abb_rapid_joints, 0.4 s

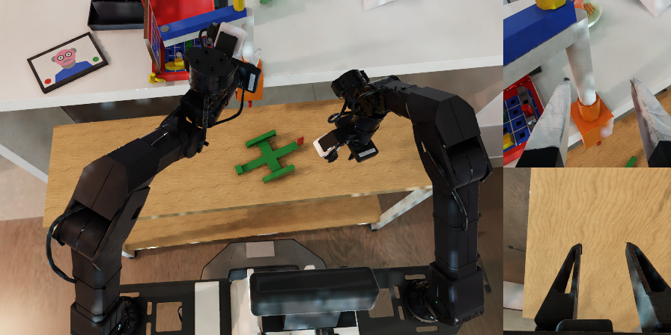R joints 18 135 -92 49 2 -92, 363 -209 -90, -1 2 -100, 94 35 -1, 39. L joints -32 122 -79 -27 7 0, 483 39 159, 89 -41 -20, -43 -90 -8, 48. Camera 6 55 705, 38 -3 -93, -6 -100 0
T_ROB_R: MoveAbsJ [18.1,134.6,-91.6,49.3,2.4,-92.3], vmax, fine, tool0;
T_ROB_R: g_MoveTo 38.6;
T_ROB_L: MoveAbsJ [-32.0,122.0,-79.4,-27.3,7.0,0.1], vmax, fine, tool0;
T_ROB_L: g_MoveTo 47.7;

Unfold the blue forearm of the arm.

T_ROB_R: g_MoveTo 37.7;
T_ROB_L: MoveAbsJ [-25.9,121.2,-107.6,4.4,-0.9,-2.7], vmax, fine, tool0;
T_ROB_L: g_MoveTo 48.4;
